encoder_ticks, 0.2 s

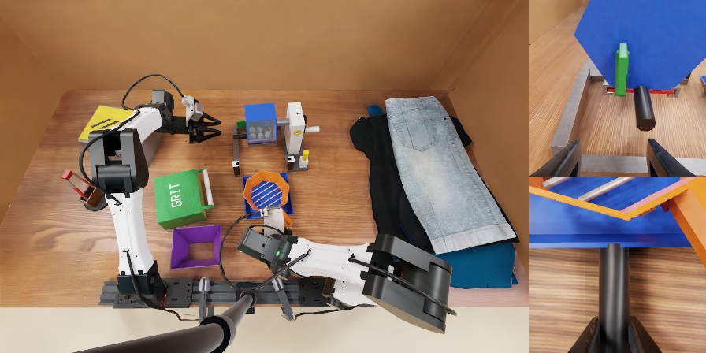R joints 67 77 24 -19 29 55, 167 -73 21, 57 5 -82, 11 -99 1, 16. L joints 0 140 106 -41 75 71, 497 106 108, 12 -96 -24, -99 -13 3, 41. Camera -48 -50 805, 46 0 -89, 0 -100 0
2811,2924,2325,1830,2380,2677,16,2050,3640,3259,1583,2901,2859,41

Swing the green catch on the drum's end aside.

2811,2924,2325,1830,2380,2677,0,2043,3622,3268,1556,2920,2871,41
